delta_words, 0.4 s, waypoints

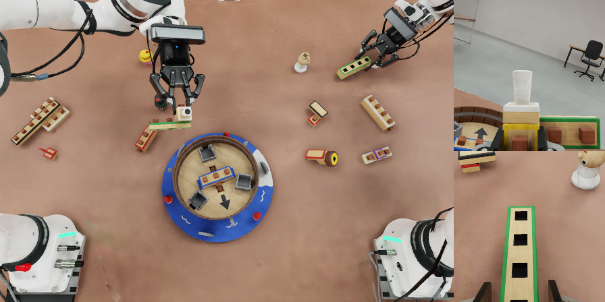R 496 819 621, -62 71 -33, -46 1 89, 55. L -113 577 305, 15 16 -98, -93 -30 -19, 31. Camera 849, 0 95 32, 100 0 0

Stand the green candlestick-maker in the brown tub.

R away 2 tipaway 0 close 42 L right 0 close 31
